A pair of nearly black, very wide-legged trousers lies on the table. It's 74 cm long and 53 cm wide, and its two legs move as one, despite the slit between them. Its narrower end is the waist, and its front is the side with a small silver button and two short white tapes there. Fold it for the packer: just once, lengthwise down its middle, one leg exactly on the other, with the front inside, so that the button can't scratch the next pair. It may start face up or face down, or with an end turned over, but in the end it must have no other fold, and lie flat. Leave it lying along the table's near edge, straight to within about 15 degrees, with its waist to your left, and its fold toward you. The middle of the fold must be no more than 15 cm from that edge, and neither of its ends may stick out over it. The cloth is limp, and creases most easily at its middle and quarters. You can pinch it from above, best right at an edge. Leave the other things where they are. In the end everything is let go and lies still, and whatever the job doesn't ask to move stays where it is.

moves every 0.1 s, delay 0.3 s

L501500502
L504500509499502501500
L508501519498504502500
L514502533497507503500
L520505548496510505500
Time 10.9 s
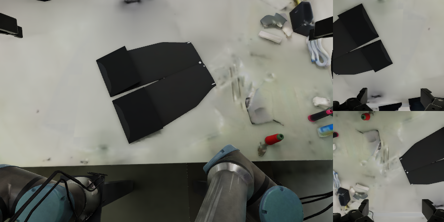C571 R589582323501588547400502498088 L411586324500589546400500501088

L526510562495513506500
L532516576493516507500
L538525589492519508500
L542536600491521508500
L547549609490523509500
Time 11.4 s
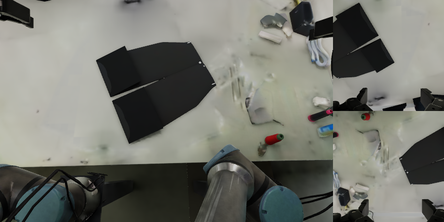C571 R589582323501588547400502498088 L415587335500590543400496508088

L537542586492518507500
L539554590492520507500
L541568594491521507500
L533557575493517505500
L537574583492520505500
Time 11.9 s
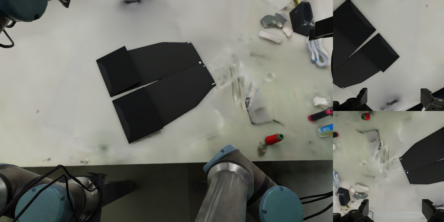C571 R589582323501588547400502498088 L426597363500594534405490529088

L540591588491522506500
L532576570493518504500
L535595576492520505500
L537612576491521505500
L529593560493517504500
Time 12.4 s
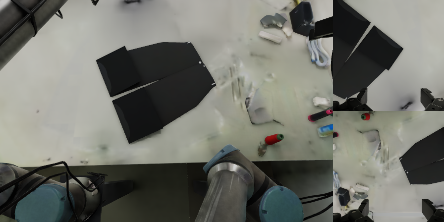C571 R589582323501588547400502498088 L437617388501597526413488548088

L531611561492519504500
L531625558492521503500
L524602545493517502500
L524617543493519502500
L523627538492519502500
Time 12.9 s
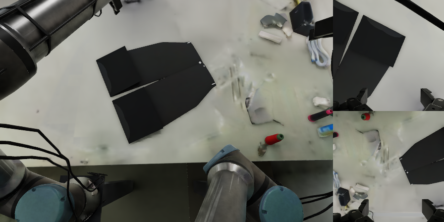C571 R589582323501588547400502498088 L446643407500598518424488564088

L518603529494515502500
L517613525493516502500
L516617520493516502500
L514623516493517501500
L513621511493516501500
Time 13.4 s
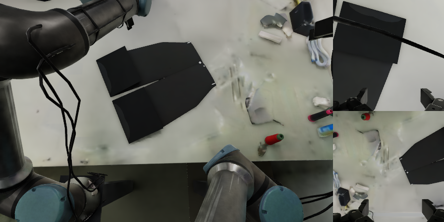C571 R589582323501588547400502498088 L453681421500600510439493579088

L510610506494515500500
L507592502495512500500
L505568500496509500500
L503544500498506500500
L502526500499503500500
